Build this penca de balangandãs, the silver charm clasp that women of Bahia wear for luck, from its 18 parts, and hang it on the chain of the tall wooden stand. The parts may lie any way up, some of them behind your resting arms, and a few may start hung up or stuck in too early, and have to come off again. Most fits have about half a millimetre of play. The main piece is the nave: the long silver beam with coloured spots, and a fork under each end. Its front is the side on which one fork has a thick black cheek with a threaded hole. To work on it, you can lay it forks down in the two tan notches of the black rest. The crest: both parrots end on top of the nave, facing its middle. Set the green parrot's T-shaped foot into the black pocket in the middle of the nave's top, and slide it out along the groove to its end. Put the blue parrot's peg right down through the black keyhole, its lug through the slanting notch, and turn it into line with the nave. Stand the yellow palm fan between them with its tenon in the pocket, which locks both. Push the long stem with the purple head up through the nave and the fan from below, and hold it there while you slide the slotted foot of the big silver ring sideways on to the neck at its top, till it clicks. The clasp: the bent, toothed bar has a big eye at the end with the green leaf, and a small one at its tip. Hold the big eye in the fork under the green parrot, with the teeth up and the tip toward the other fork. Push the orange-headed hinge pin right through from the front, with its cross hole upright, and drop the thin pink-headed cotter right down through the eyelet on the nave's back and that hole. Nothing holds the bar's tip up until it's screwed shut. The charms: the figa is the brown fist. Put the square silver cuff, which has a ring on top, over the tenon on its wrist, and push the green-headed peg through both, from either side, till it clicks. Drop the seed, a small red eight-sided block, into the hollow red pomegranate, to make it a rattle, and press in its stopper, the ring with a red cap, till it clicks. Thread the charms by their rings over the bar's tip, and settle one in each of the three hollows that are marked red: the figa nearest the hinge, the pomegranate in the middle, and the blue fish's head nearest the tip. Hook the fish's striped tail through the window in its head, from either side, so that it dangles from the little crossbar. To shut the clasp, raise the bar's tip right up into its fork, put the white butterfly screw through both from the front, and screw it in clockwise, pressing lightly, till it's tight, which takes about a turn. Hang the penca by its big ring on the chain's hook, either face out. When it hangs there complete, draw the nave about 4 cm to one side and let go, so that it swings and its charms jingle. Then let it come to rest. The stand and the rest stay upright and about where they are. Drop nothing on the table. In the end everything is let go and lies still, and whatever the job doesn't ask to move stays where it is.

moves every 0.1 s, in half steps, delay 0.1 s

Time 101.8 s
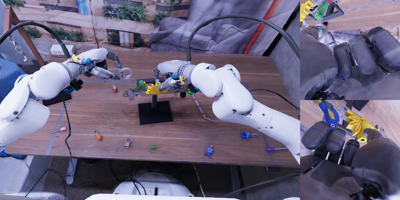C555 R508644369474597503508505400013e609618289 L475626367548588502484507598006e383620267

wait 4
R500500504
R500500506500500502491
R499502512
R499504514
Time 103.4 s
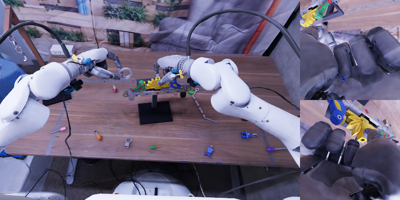C555 R507644375473596504508507401013e607618291 L475626367548588502484507598006e383620267

R498508498
R500510498
R500512498
R500512498
R500512498
R500516498
R500522498
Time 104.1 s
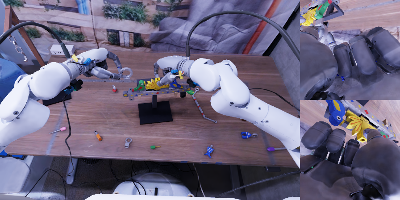C555 R507644375473596504508507401013e607618290 L475626367548588502484507598006e383620267

R500518498
R502516496
R502516496
R502516496
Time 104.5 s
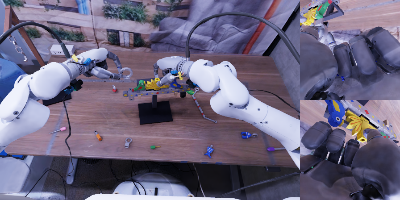C555 R507645375473596505508508401013e607619290 L475626367548588502484507598006e383620267

R502516496
R502516496
R502514496
R502514496
R502516496
R502516496
R502514496
R502514496
R502516496
R502516496
R502514496
R502514496
R502508494
R502500494498500500491
R502494494
R502488494
R500488498
R500488500
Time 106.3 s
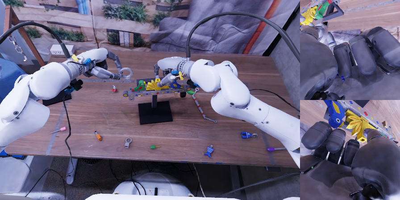C555 R508645374473596504508506401012e607618290 L475626367548588502484507598006e383620267

R498494500
R498496498
R498496498
R498496498
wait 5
R498502502
R498504502
R500504502
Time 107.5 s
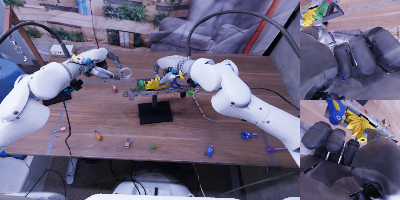C555 R507643374473596504508507401012e608618290 L475626367548588502484507598006e383620267

R500506502
R500508502
R500512500
R502510500
R502510500
R502506500
